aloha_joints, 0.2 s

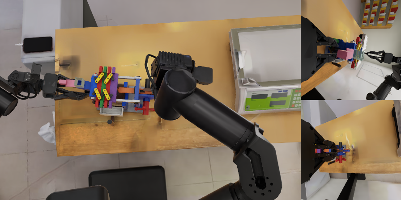R joints -145 -49 123 -110 125 -55 -66, 441 -216 232, 3 20 -98, -99 13 0, 12. L joints -73 52 -81 -86 64 9 -61, 473 51 112, -12 -93 -35, -98 6 17, 27. Camera 206 -187 1113, 21 -1 -98, -6 -100 0
[-1.274, 0.899, -1.410, -1.507, 1.114, 0.161, -1.058, 0.26, -2.528, -0.856, 2.155, -1.918, 2.176, -0.958, -1.154, 0.12]

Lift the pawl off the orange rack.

[-1.274, 0.899, -1.410, -1.507, 1.114, 0.161, -1.058, 0.25, -2.543, -0.960, 2.180, -1.934, 2.209, -0.892, -1.179, 0.07]
